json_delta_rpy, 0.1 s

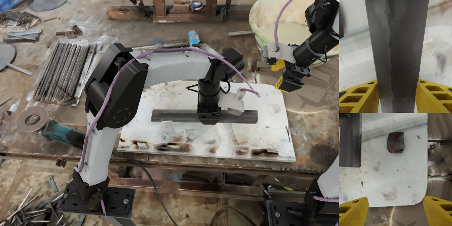R 358 -214 166, 8 41 -91, 100 0 9, 65. L 276 -24 71, 5 -9 -100, -100 1 -5, 38. Camera -163 18 703, 57 11 -82, 10 -99 -7

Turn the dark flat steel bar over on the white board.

{"right": {"position": {"x": 0.4, "y": -0.1, "z": -0.2}, "rotation": {"roll": 0.1, "pitch": 0.1, "yaw": -0.2}}, "left": {"position": {"x": 0.2, "y": 0.1, "z": -2.8}, "grip": 0.00}}
